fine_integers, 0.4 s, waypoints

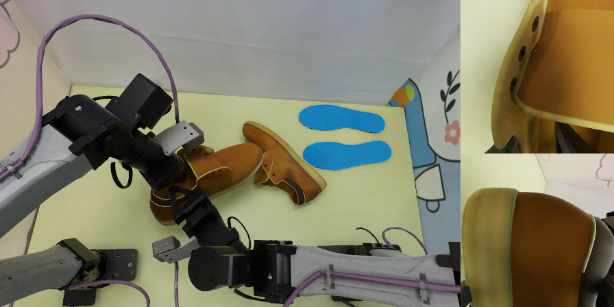R 127 87 177, 67 64 -38, 33 20 92, 72. L 184 99 174, -10 -36 -93, -71 -63 32, 23. Camera 55 -4 728, 29 -1 -96, -1 -100 1
12709,8728,17677,10027,20978,14537,7200,18400,9929,17436,25325,-10931,744,2309

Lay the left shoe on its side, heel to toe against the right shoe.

12830,8592,18163,10078,20768,14649,3173,18024,11477,20216,25410,-11015,670,2312
